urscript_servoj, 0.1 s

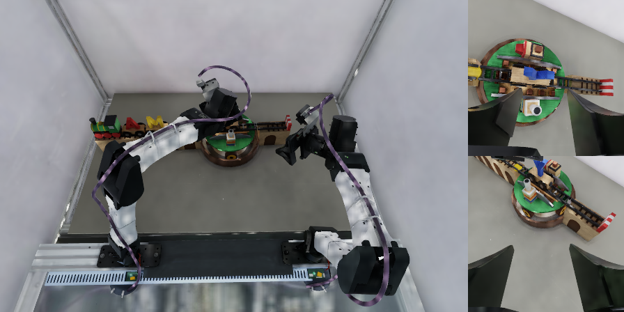R joints -5 56 52 -27 -44 -22, 292 -217 244, 65 66 -37, 71 -71 -2, 84. L joints -44 111 98 -24 -30 -48, 439 -24 213, 85 -13 -51, 10 -91 40, 65. Camera -184 -23 902, 54 -2 -84, -2 -100 2
servoj([-0.0805, 0.9828, 0.9002, -0.4659, -0.7741, -0.3920]) # right
rq_move(3) # right
servoj([-0.7643, 1.9310, 1.7098, -0.4235, -0.5161, -0.8370]) # left
rq_move(59) # left

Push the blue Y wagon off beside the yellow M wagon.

servoj([-0.0820, 0.9766, 0.8985, -0.4376, -0.7847, -0.3994]) # right
rq_move(0) # right
servoj([-0.7625, 1.9274, 1.7040, -0.4144, -0.5156, -0.8374]) # left
rq_move(60) # left
